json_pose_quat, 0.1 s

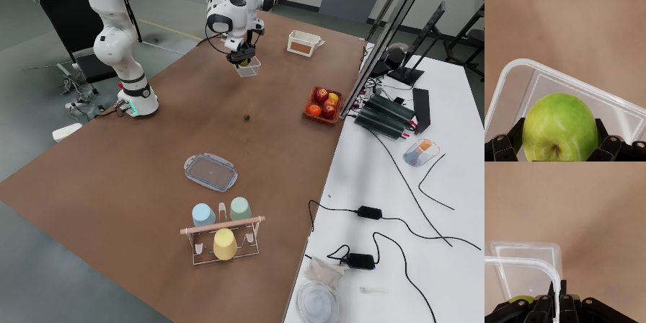R 339 -102 159, -10 29 -95, -68 -72 -15, 6. L 324 5 148, -1 0 -100, 94 -34 -1, 79. Camera 835 -1111 772, -22 55 -81, 89 45 6
{"right": {"position": [0.339, -0.102, 0.159], "rotation": [0.119, -0.921, 0.356, 0.101], "gripper": 0.006}, "left": {"position": [0.324, 0.005, 0.148], "rotation": [0.004, -0.818, -0.575, 0.002], "gripper": 0.079}}

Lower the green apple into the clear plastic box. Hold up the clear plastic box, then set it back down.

{"right": {"rotation": [0.120, -0.921, 0.356, 0.101], "gripper": 0.000}, "left": {"position": [0.327, -0.001, 0.142], "rotation": [0.001, -0.817, -0.577, 0.001], "gripper": 0.039}}
